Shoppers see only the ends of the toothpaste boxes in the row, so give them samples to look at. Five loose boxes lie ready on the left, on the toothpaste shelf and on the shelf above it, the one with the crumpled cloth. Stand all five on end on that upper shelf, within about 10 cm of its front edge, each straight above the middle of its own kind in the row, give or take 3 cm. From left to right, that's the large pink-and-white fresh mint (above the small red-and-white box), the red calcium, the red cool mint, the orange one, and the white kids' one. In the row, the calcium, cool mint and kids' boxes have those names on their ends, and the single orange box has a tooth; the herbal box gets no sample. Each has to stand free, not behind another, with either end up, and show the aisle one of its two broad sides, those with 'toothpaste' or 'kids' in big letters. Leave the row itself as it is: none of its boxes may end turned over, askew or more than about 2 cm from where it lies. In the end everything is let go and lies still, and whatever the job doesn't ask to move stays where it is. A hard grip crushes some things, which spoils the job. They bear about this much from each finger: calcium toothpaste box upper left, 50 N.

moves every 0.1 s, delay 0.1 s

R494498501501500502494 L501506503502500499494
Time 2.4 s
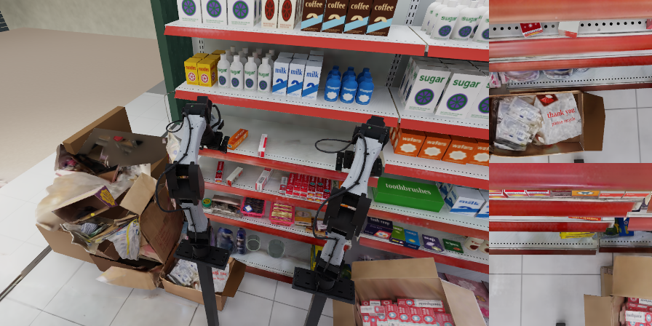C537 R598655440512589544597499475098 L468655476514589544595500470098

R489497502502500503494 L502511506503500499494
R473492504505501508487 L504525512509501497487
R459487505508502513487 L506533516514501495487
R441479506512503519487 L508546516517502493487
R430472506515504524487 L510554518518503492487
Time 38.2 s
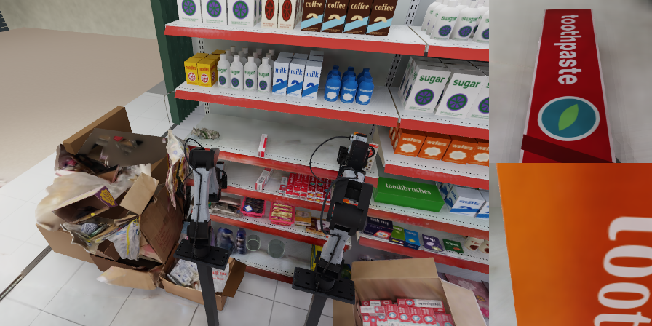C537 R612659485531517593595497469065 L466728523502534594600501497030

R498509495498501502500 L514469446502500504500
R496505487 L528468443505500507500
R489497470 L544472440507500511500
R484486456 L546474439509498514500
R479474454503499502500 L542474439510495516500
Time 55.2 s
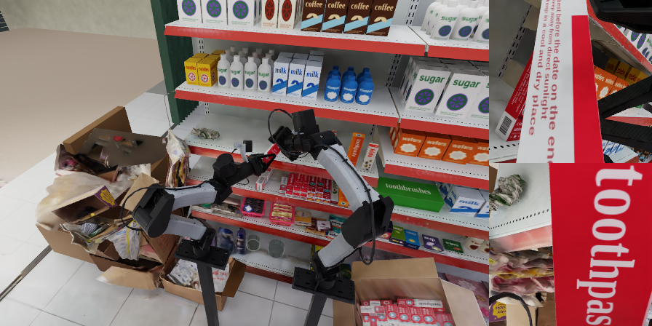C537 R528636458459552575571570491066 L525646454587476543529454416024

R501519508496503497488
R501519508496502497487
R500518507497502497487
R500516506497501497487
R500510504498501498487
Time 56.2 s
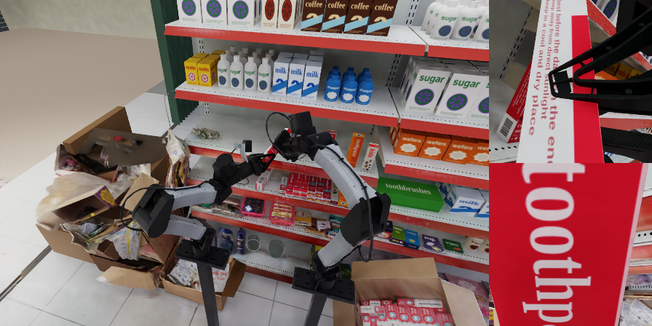C537 R528640460462555574572568487030 L525646454587476544529454416024

R501500500500500500494
R500500500500500500494
R500500500500500500504 L501500500501501500534
L501500500501501500534
R500498500 L495504496500500500518
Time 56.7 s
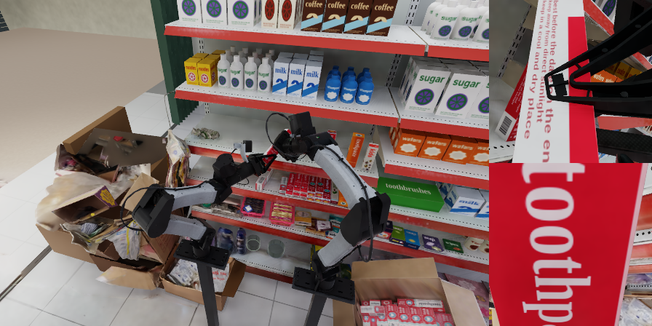C537 R528641460462556574573567486030 L525646454587476543528454416048

R500496500 L489508493
R505493500502500499500 L481518491500498501500
R510490500502501498500 L477527492500496503500
R518493502507503490500 L483541506499491508500
R525495505513506483500 L490549520500487512500
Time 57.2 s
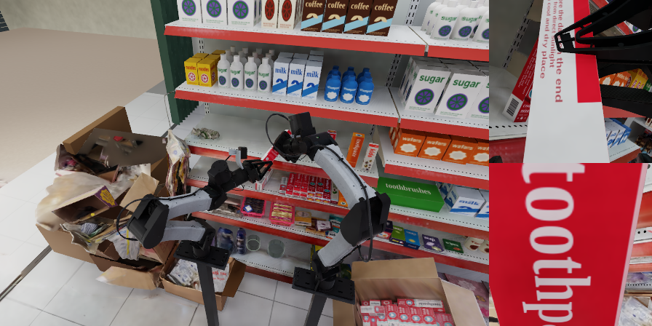C537 R529642460463557573574566486030 L520653451587477544530455416057

R534501508519510474500 L494562537499480519507
R542509508521513466500 L495572548499475523507
R545513507521515461500 L490575553499472526500
R547513507520517458500 L484577554499471528500
R545512504517517459500 L480575552500471529500
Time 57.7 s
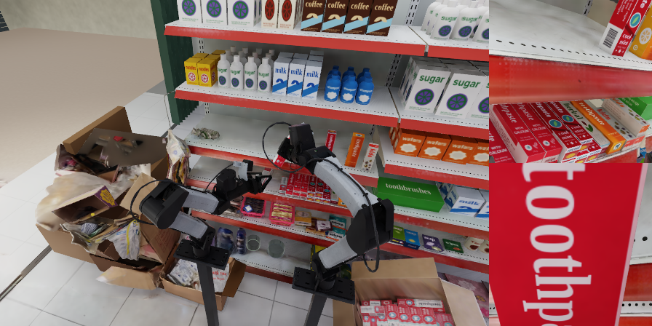C537 R540646465490544589590542489030 L520681464579503562559464427064

R543510502515517461500 L478570550500471529500
R536506499511515467500 L478563545500473527500
R531504497508513471500 L480550542502475523500
R522500496505510478500 L485531538505479517500
R517499495503507484500 L487523533505482514500
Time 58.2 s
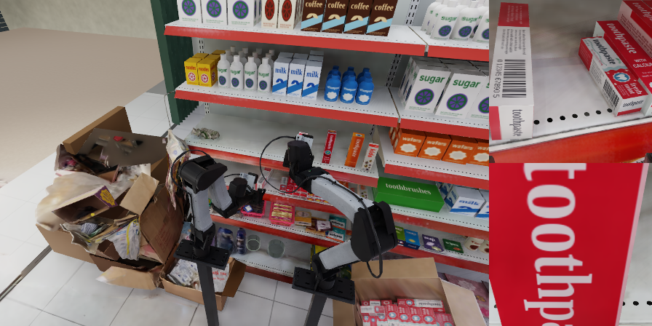C537 R552652468520523595597507477030 L514711479551532580586489450064

R511496495502504490500 L490514525504487510500
R507495495501502494500 L493507519504490507500
R505493495501501497500 L497498514504493503500
R504493496 L498494512504494501500
R503493496 L500493510503496499500
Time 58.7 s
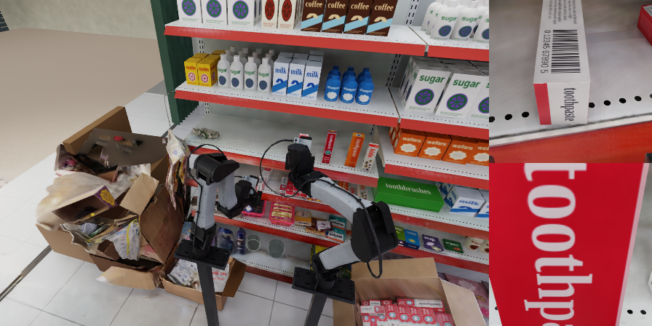C537 R555653468526520594596496474030 L511719485538536585591501459064

R503493496 L501493509503496499500
R503494497 L501494508503497499500
R501497498 L501494508503497499500
L501495506
L500497503
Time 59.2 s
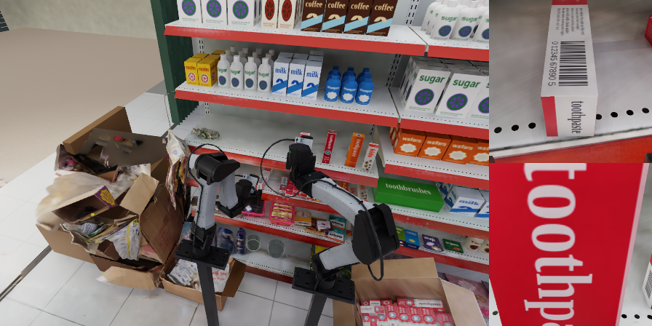C537 R555651467527518595596496473030 L511718487536534587592502461064

L500498501
hold
hold
hold
hold
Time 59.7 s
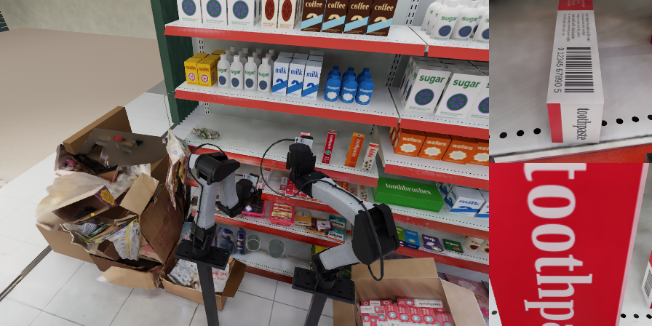C537 R556651467527518595596496473030 L511717487534534588593502463064

R501500507 L504502506
R503500514 L506504512
R506501529 L512511526499502500500
R507501542 L516516535499503500500
R506498547 L516518538499503500500
R504494547501496502500 L515518533499504500500
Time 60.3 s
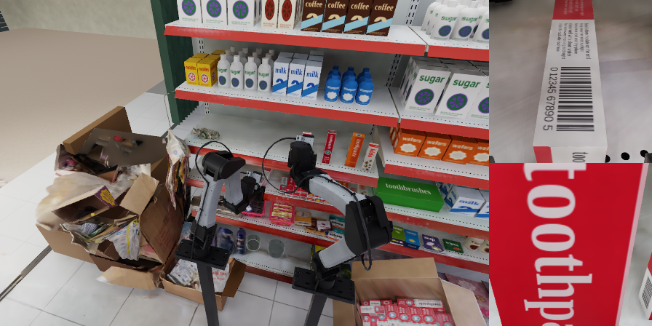C537 R559654475530520593595495470030 L516721497534533588593502463064

R503493543502496502500 L512516526499503500494
R502494541503496502500 L510515521499503500494
R501498536503496501500 L506512514499502500487
R501501533502496501500 L503510509499502500490
R500504525502496501500 L500507505499502500487
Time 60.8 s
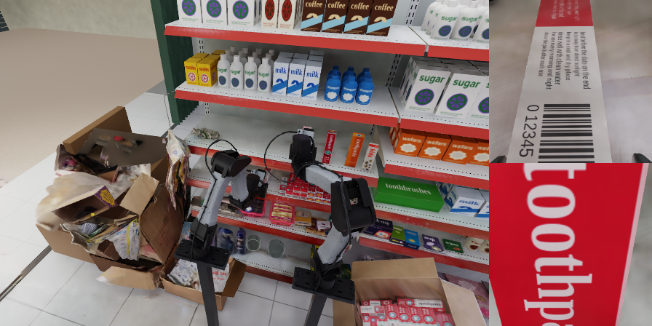C537 R563657489530521593595496470030 L521726506536533587592502461051

R500505520502496501500 L499505503499501500487
R498504514502497501500 L498503502499501500487
R498508511501497501500 L498503502499501500487
R498508508 L498503501499501500487
R499510506 L498503501499501500487
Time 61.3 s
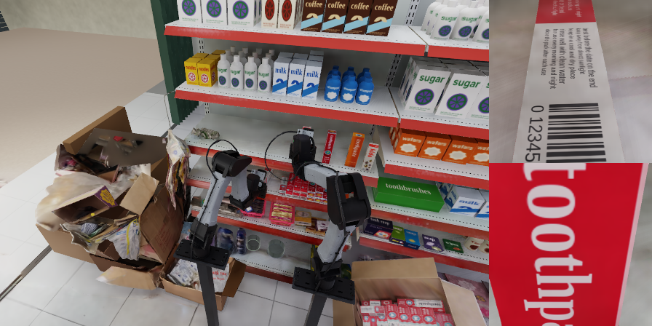C537 R563659494528519594596497472030 L521727507536533587592502461032

R499511505 L499503501499501500487
R499512505 L499503500499501500494
R499511505499498500525 L499503500499500500494
R499511505499498500525 L499502500499500500494
R499513505498498500514 L497496495500500501504
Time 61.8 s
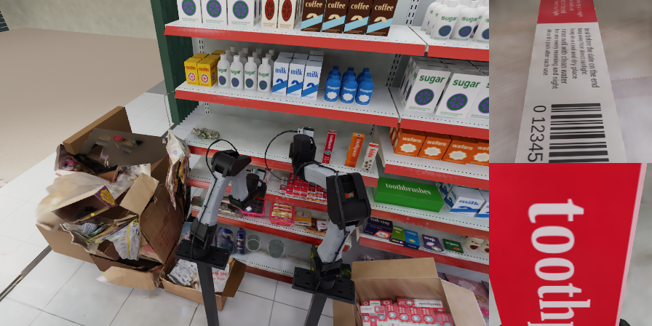C537 R563658494528517595596498472047 L521727507537533587592501460031

R499515505497498499500 L495491490
R498512497497499499500 L487481471499499500500
R495507489 L479472452
R491498472 L477466434497497497500
R488488457 L480462425496495494500
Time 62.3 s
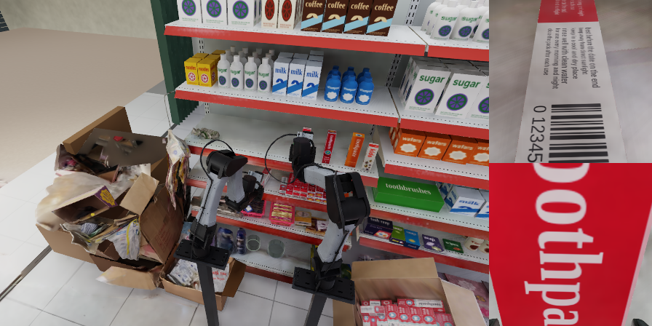C537 R563663493527521594596496473054 L516725497537538585591503459031

R486475452502499504500 L483458422496493489500
R490470456502500508500 L484456424497491485500
R491464464497497518500 L489450430500493479500
R489458470493495527500 L493444436503495474500
R483435473494492538528 L502432449507501469500
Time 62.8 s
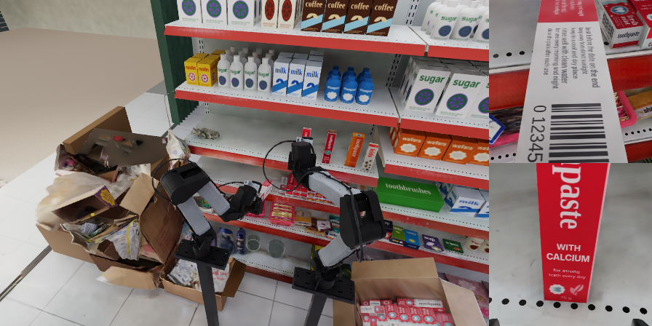C537 R558662476522536591597496478054 L514711462544544578589493454031

R477419472496490545528 L508427459509506466500
R475417470496489548512 L510422478509512466500
R471423469494489548500 L511423490508516470500
R470436471493489543500 L514420500508521472500
R470448476492489539500 L520413502510525473500
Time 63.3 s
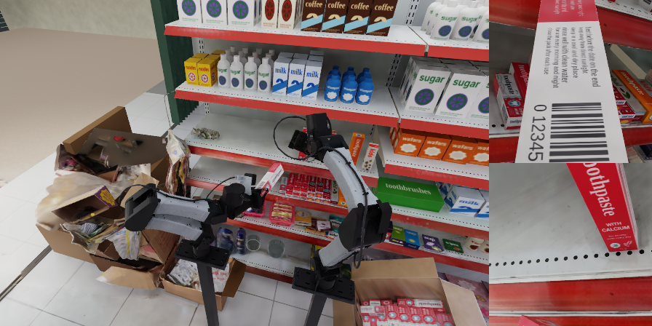C537 R553639463492555583591539483081 L518683451566512574572464441031

R474460480492490532500 L521413500511527474500
R478463482494491527500 L520421496511528477500
R482470486497493520500 L516441493508526483500
R486475489499495515500 L513450491506523486500
R491483492500497510500 L508460488504518488500
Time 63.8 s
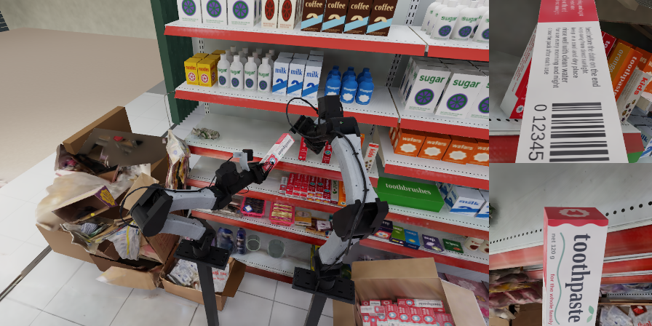C537 R547627457466558574575564484081 L524656457581483557545455423031

R495487494500499506500 L505464488504514490500
R497488495501499504500 L502474490503509493500
R498488497502500503500 L500479492502505494500
R499489497502500502500 L498480493503503494500
R499489497502500502500 L496479494503501494500
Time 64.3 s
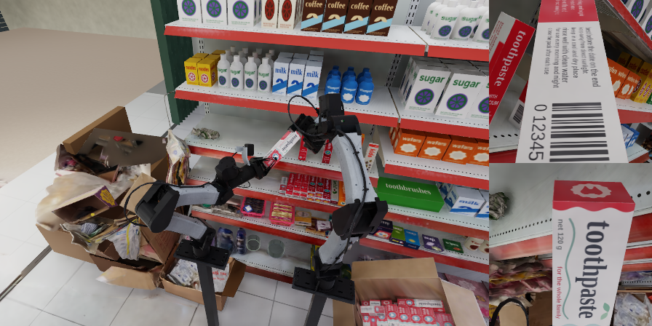C537 R545626456461557572572568484081 L526651456586478545532453417031

R499491497 L496480495503501495500
R500495498 L496481496503501495500
L496483496502501495500
L496487497502500496500
L497492498
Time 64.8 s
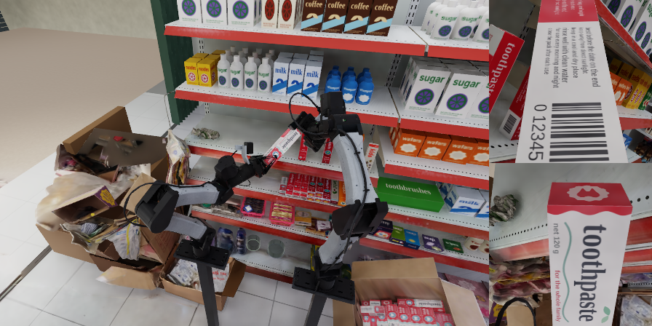C537 R545623455460555573570569485081 L526648455586475544529453416031

L498495499
hold
hold
hold
hold
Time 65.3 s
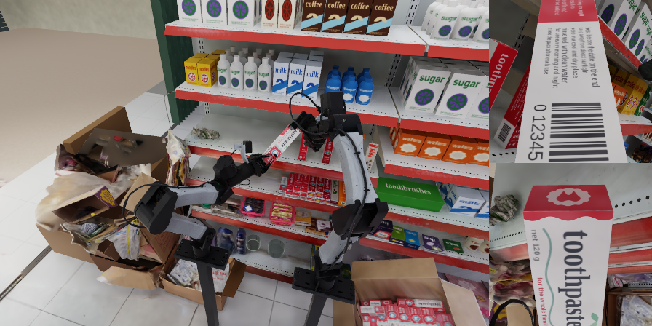C537 R545623455460555573570570485081 L525646455586473543528454416031

hold
R498499506503503500500
R497499511506507501500
R484515509504505500500
R473537501499503499500
R471544500496501498500
R475544501496502498500
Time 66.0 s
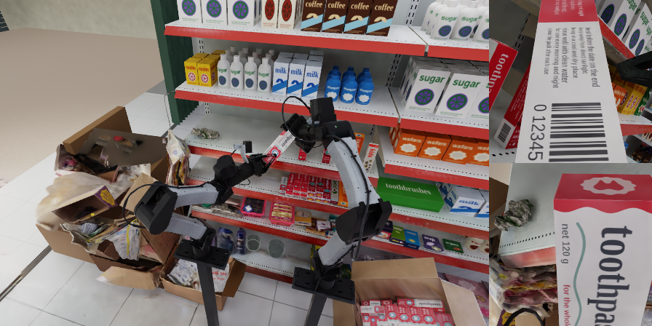C537 R537627458459550576569571490081 L525646455586473543528454416031

R483537505496502498500
R488532505496502497500
R494522505498503497500
R496519504498502497500
R499516504498502498494
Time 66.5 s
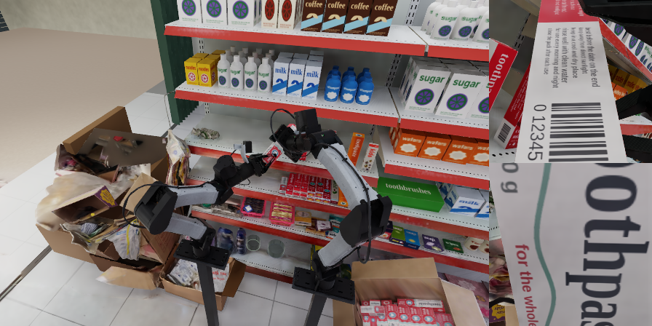C537 R530637459459553574570570488081 L525646455586473543528454416031

R499514503498502498494
R499513502498502498487
R500513502498502498488
R499513502498501498487
R499513502498501497487
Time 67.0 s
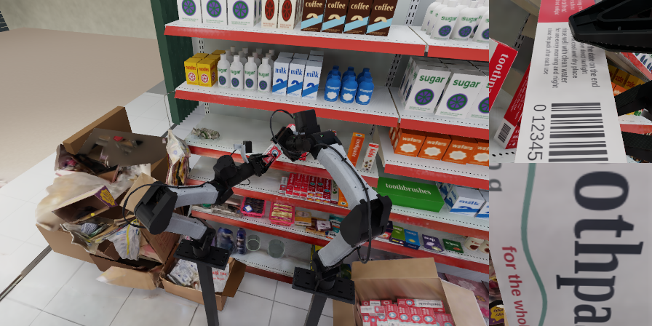C537 R530638460459554574570570487063 L525646455586473543528454416031

R499510501499501498487
R500505501500501499487
R501502501500501499487
R501499500500500500487
R501499500500500500487
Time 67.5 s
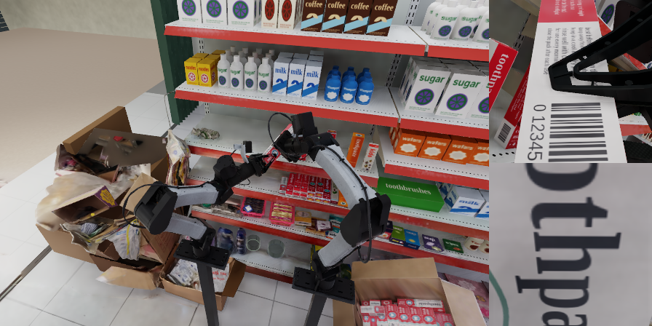C537 R529641460461555574571569486042 L525646455586473544528454416031

R501499500500500500487
R501499500500500500494
R500499500500500500494 L501501500500500500534
R500499500500500500494 L501501500500500500534
R501498500501500500504 L495506497499500501517
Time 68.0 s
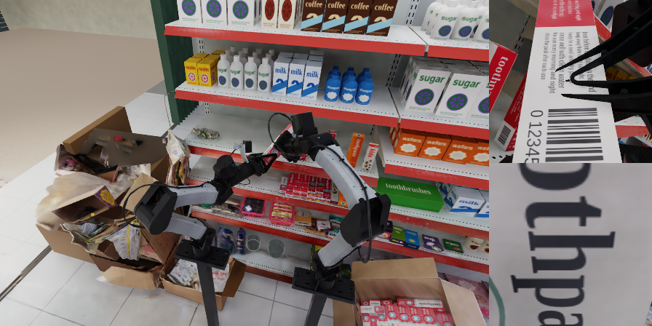C537 R529641460461556573571568485040 L525645455586472543528454415055

R500498499 L490513495
R504494500502500499500 L477521495499496507500
R509491500502501498500 L468537499497491514500
R511494504507503490500 L457542508498484522500
R512494509513506483500 L452536515502480527500
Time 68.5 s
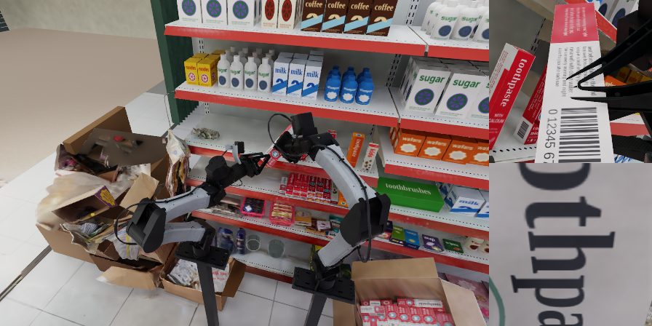C537 R530642460463557573573567484040 L515647454583477551537455419064

R513499516519509474500 L451529522504477531500
R514509518520512466500 L452517525507477533500
R518514518520515461500 L458507523509480530500
R522513518521518458500 L463506521509483529500
R524511516520519459500 L471509518506486525500
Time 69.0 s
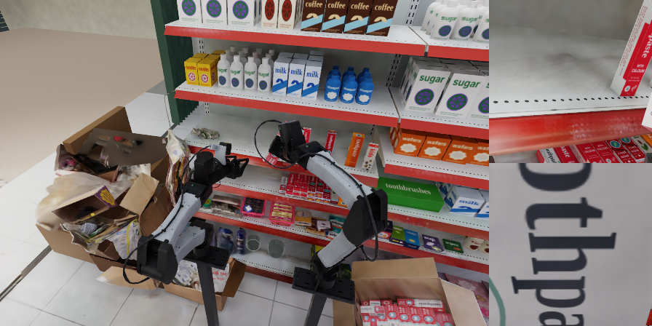C537 R531645467487545588589544491041 L494655462565506576575477438064

R523512513517520459500 L475511518504488522500
R520512510512518463500 L482512516502490517500
R517513506507516467500 L486512514500492513500
R515509503504513475500 L491511510499495508500
R511506500502510481500 L494510507498497505500
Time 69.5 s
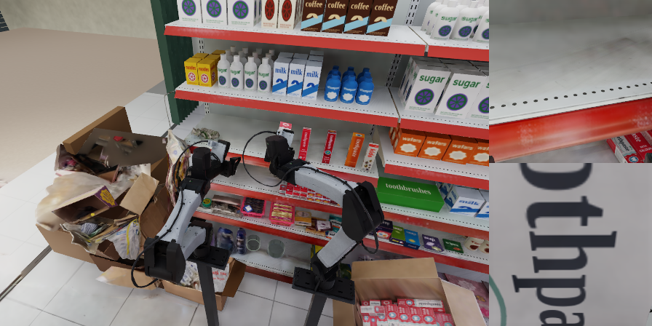C537 R535649474518522596597509479041 L487656466552513584585498447064

R507503499501506488500 L497511505497498504500
R504502498500503492500 L498511505497498503500
R502502498499502495500 L498510505496498503500
R500502499499501497500 L499510505496499502500
L499508504497499502500
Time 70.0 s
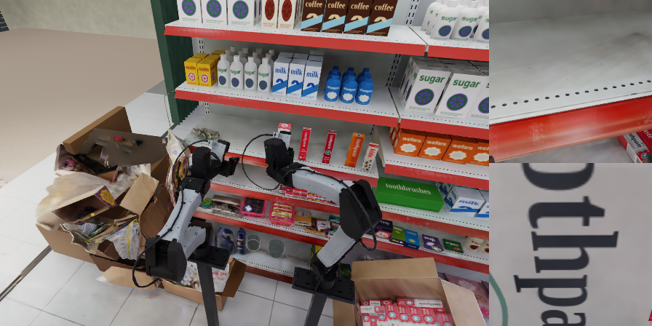C537 R537650474527518595596498473041 L486657467550515585586501449064

L500505502
L499503500
L500503500
hold
hold
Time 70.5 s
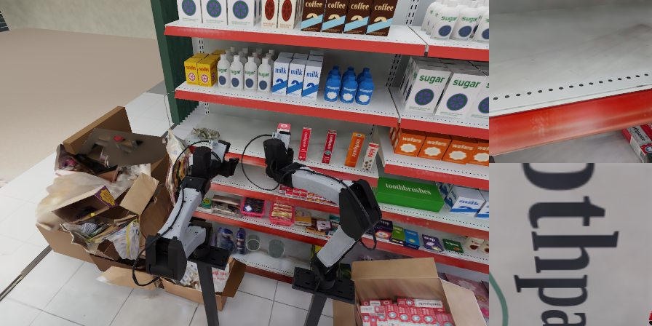C537 R537650473527518595596496473041 L486658468549517585587501450064

hold
hold
R502500507
R504501514
R507500529
R511497542
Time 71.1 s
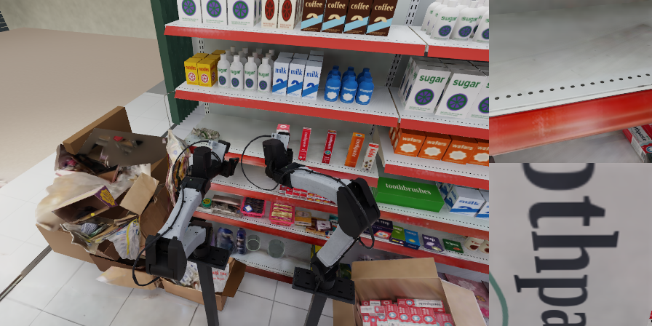C537 R537652476528519594596494472041 L485658468549517586587501450064

R511492547502498502500
R508486547503496503500
R506484543504496503500
R505484541504496503500
R504488535504496503500
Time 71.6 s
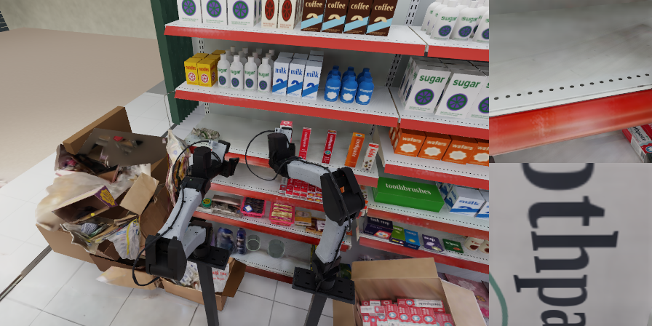C537 R543657493530522593595493470041 L486658468549517586587501450064

R504490532504496503500
R503493524505496503500
R502495519505497503500
R500499513503497502500
R500502509502497501500
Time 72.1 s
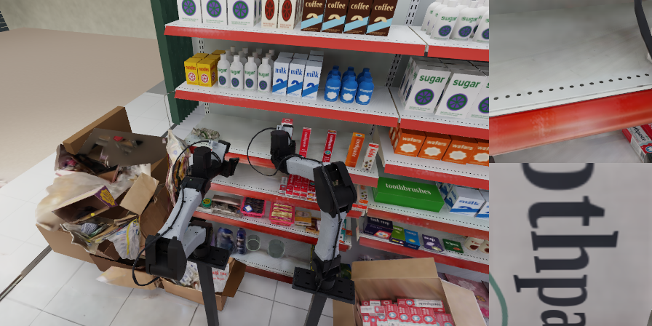C537 R545659502529520594596495472041 L486658468549517585587501450064

R500504507
R501505505
R502505504
R502505504
R502505504499499501525
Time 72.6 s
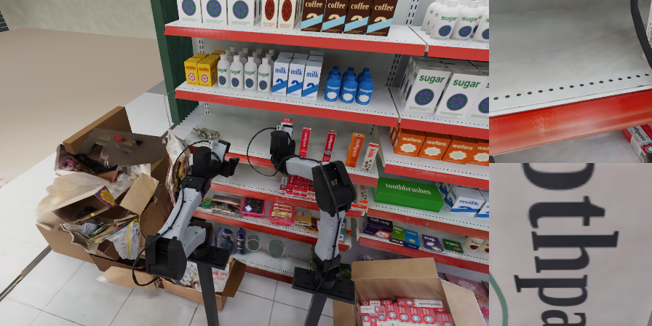C537 R544659503528518594596496472041 L486658468549517585587501450064

R502505504499499501525
R502505504499499501514
R501504503
R498501495
R496499488
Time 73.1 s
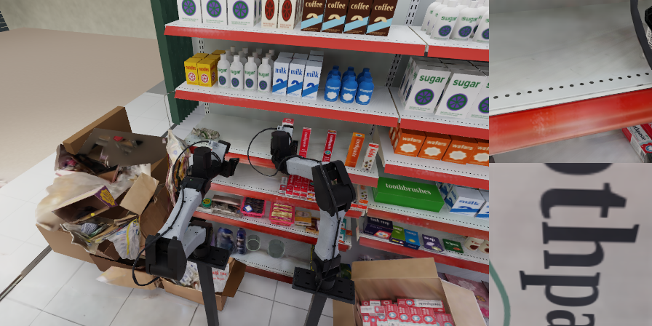C537 R545660504527519594596496473065 L486658468549517585587501450064

R491496468
R487487450
R484476437504501502500
R487470434506503503500
R494478442505504502500
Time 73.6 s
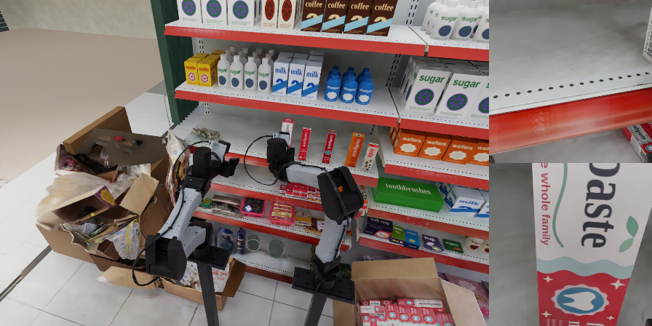C537 R538662489524522595597493477065 L486658468549517585587501450064

R497485451504505502500
R502490465503506502500
R504492474502505502500
R506492483502505502500
R506492488502504502500
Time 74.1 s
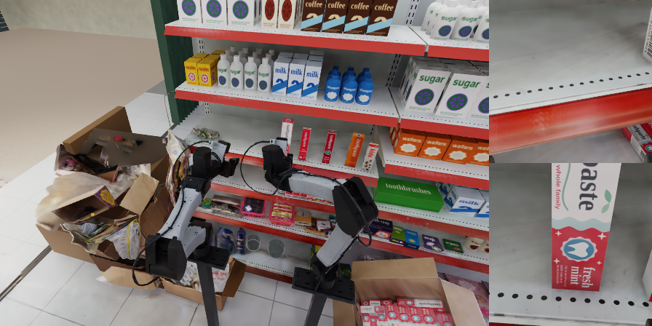C537 R535658475524520595597494476065 L486658468549517585587501450064

R505492491503503502500
R505492492502503502500
R504492492502502502500
R504491492503502502500
R503492494503502502500
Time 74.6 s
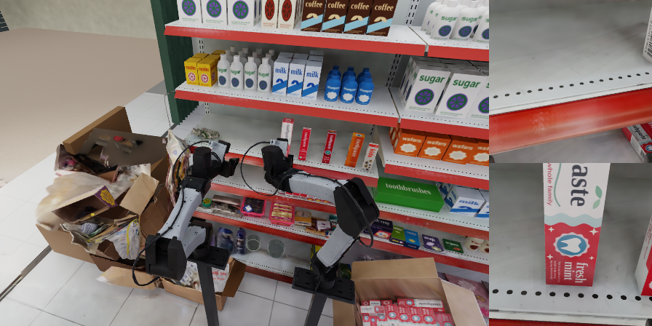C537 R536658474526520595597495475065 L486658468549517585587501450064

R503496496
hold
hold
hold
hold
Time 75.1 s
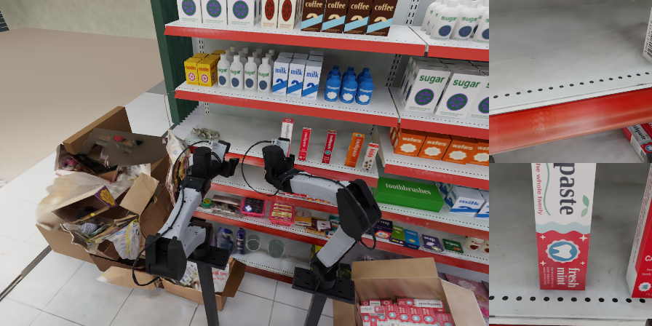C537 R536656473528518594596496473065 L486658468549517585587501450064

hold
hold
hold
hold
hold
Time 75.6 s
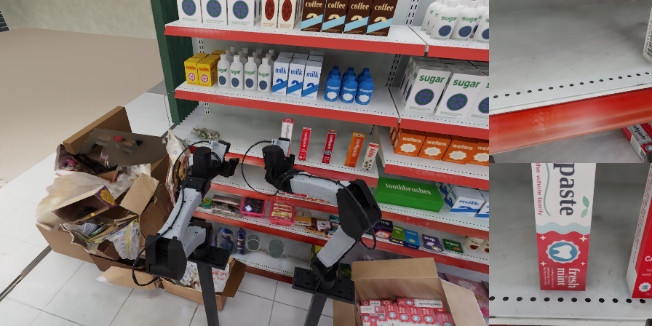C537 R536656473528518594596496473065 L486658468549517585587501450064

hold
hold
hold
hold
hold
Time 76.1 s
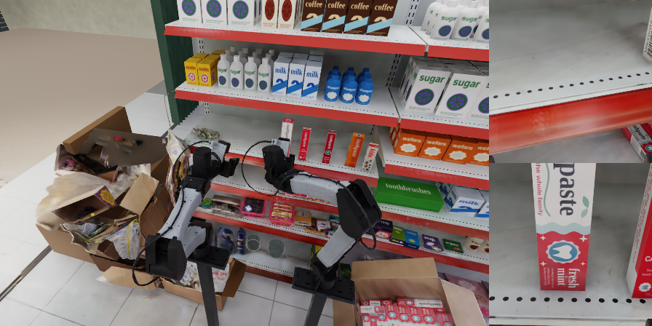C537 R536656473528518594596496473065 L486658468549517585587501450064

done
